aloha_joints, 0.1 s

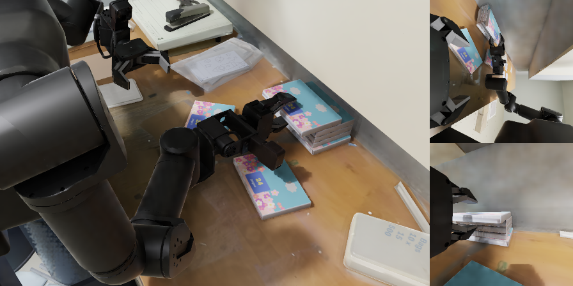R joints -14 -2 51 -87 -100 -42 -6, 535 28 90, 98 16 -10, -11 0 -99, 55. L joints 48 78 8 -110 47 -28 -48, 277 227 130, 17 -95 -26, -98 -18 0, 106. Camera 13 -600 727, 34 65 -68, 89 -46 0
[0.829, 1.353, 0.132, -1.927, 0.827, -0.489, -0.843, 1.00, -0.250, -0.033, 0.884, -1.512, -1.744, -0.728, -0.111, 0.52]

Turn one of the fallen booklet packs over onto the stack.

[0.829, 1.353, 0.132, -1.927, 0.827, -0.489, -0.843, 1.00, -0.216, -0.010, 0.919, -1.562, -1.659, -0.822, -0.225, 0.53]
